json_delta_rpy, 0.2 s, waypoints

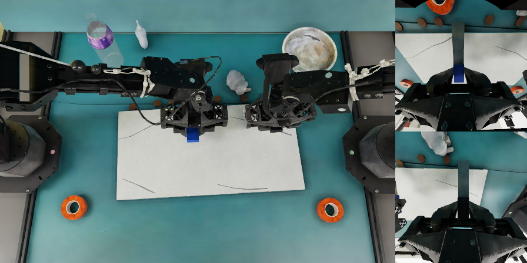R 63 -176 82, 1 -5 -100, 10 -99 5, 25. L 52 24 70, -11 4 -99, 5 -100 -5, 27. Camera -172 3 792, 29 1 -96, 0 -100 -1

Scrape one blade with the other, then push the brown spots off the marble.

{"right": {"position": {"x": 0.5, "y": -1.2, "z": 8.5}, "rotation": {"roll": -0.4, "pitch": 0.0, "yaw": 0.1}, "grip": 0.00}, "left": {"position": {"x": -0.9, "y": -3.7, "z": 20.5}, "rotation": {"roll": -0.9, "pitch": -0.4, "yaw": -0.6}, "grip": 0.00}}
